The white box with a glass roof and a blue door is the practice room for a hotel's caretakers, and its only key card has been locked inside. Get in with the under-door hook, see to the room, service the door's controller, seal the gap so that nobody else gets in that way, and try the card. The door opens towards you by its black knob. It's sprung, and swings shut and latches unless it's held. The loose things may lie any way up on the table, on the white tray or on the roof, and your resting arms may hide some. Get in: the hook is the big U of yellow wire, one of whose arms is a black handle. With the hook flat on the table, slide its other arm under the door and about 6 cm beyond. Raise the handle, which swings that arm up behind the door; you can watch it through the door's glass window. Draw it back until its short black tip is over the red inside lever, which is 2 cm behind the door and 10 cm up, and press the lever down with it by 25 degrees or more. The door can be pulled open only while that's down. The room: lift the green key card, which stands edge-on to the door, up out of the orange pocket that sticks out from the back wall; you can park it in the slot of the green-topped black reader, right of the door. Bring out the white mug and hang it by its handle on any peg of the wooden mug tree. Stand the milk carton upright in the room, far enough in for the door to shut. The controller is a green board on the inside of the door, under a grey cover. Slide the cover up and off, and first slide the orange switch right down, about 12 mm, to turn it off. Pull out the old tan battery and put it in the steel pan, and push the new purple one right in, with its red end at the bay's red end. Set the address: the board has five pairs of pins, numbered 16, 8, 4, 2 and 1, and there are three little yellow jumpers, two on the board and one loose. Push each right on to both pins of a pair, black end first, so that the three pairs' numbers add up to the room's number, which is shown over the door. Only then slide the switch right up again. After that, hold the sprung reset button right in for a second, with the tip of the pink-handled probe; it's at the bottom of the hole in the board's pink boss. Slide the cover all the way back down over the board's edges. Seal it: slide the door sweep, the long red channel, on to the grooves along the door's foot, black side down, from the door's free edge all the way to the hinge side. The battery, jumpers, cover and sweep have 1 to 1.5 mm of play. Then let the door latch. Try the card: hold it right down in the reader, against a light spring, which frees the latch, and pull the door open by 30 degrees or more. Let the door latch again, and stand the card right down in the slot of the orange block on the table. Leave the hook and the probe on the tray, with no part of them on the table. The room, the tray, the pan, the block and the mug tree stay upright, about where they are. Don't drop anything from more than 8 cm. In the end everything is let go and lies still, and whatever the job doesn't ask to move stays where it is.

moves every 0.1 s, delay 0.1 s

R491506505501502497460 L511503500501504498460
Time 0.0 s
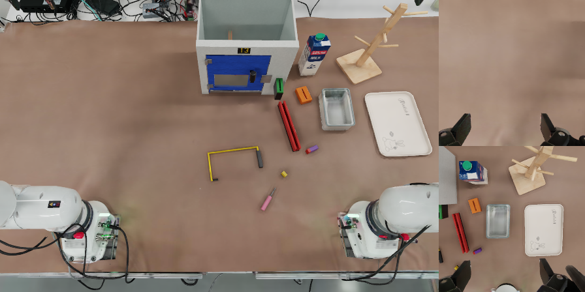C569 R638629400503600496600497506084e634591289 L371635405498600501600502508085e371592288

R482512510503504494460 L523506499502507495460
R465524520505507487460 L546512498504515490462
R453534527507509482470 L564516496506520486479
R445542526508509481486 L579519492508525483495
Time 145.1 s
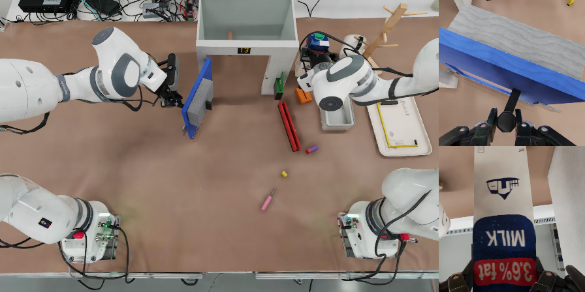C569 R593710437514535593402495517069e646604318 L460710375542591499503497400023e380592288

R505474433504524493490 L488500508
R504475433504524494490 L488500508
R498478431504521495490 L488500508
R492480430503518495490 L488500508
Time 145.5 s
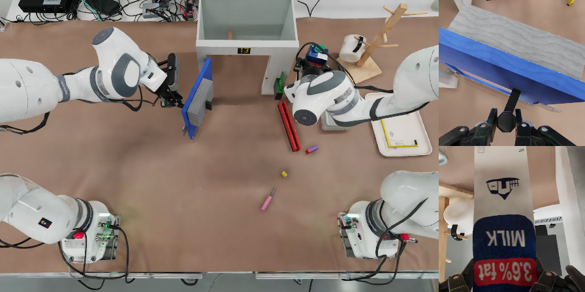C569 R589705419535534587407497538069e633597308 L460710375542591499503497400023e380592288

R483483429503513495490 L488500508
R477485429503508495490 L488500508
R468488430503502495490 L488500508
R462491431503497495490 L488500508
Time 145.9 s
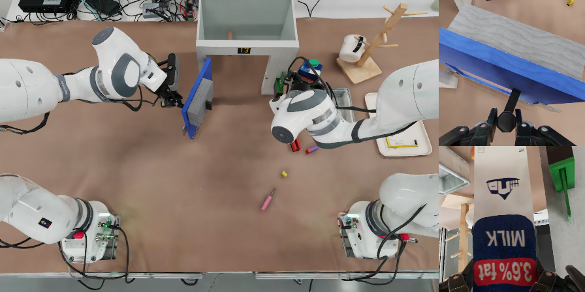C569 R578702399542534584411497546069e624595300 L460710375542591499503497400023e380592288

R454494435503491495490 L488500508
R449497438503487496490e483498478 L488500508
R448499450503486497490e488502500 L488500508
R439501457502485499490 L488500508
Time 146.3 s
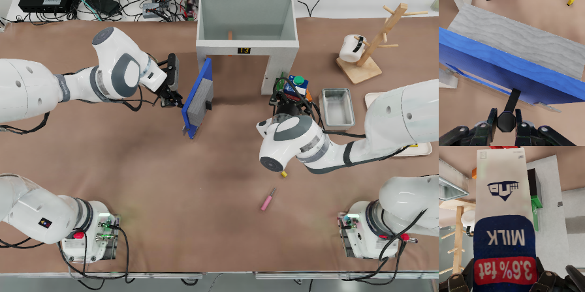C569 R562702380533531589406501535069e619594295 L460710375542591499503497400023e380592288

R434502468501485501490 L488500508
R445508481500488499490 L488500508
R454516497498492498490 L488500508
R459522508497494498490 L488500508
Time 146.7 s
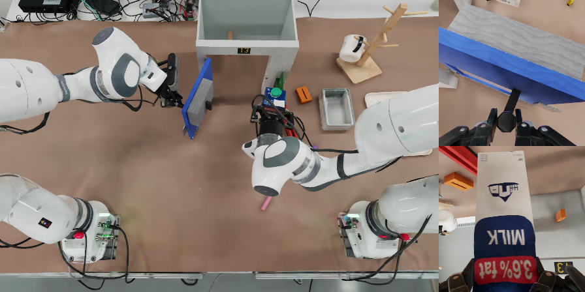C569 R541701370515528595401497517069e616597300 L460710375542591499503497400023e380592288

R461525517497496497490 L488500508
R462526523497498496490 L488500508
R467524527497499495490 L488500508
R470522529497500495490 L488500508
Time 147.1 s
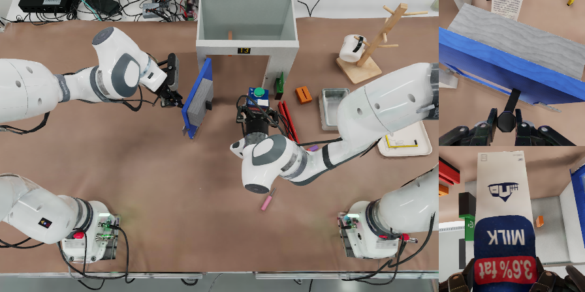C569 R529706375509530595401495511069e612603312 L460710375542591499503497400023e380592288

R475518530498500495490 L488500508
R478515530499500494490 L488500508
R485512529500501494490 L488500508
R490510528500501494490 L488500508
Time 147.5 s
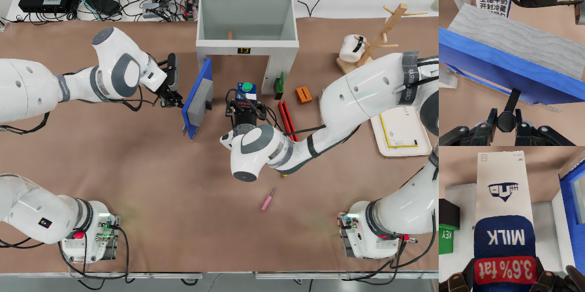C569 R520711385507532594401495509069e608612323 L460710375542591499503497400023e380592288

R496507525500501495490 L488500508
R500505522500501495490 L488500508
R502503514500500495490 L488500508
R503502507500500495490 L488500508
